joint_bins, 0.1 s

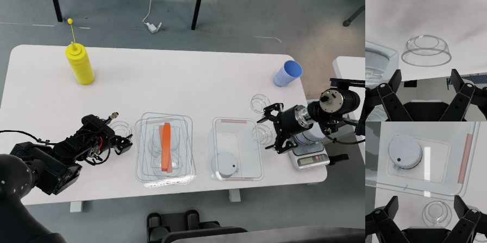R joints 106 -23 -58 82 71 3 -35, 347 -206 148, -3 26 -97, 99 12 0, 87. L joints -58 33 35 -64 86 22 -9, 408 255 56, 54 -46 -70, 65 76 -1, 87. Camera 138 200 851, 34 -18 -92, -7 -98 17

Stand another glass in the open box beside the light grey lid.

124 126 128 123 132 127 129 255 128 128 128 128 128 128 128 255
